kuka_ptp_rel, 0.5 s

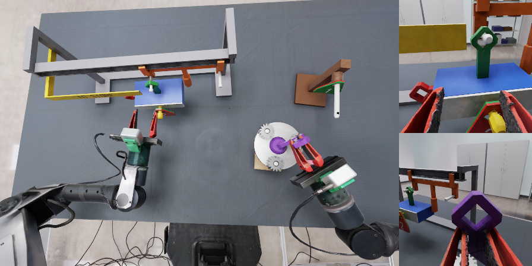R joints -8 106 -24 29 57 -80, 339 -200 283, 87 49 9, 49 -87 2, 12. L joints 4 133 -41 133 85 -86, 437 183 197, 99 -13 -6, -13 -99 -4, 51. Camera 304 -8 717, 15 7 -99, -2 -100 -7

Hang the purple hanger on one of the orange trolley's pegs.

R: PTP_REL {A1 3.75, A2 24.16, A3 -16.86, A4 6.86, A5 12.12, A6 -7.31}
R: GRIP(0.0)
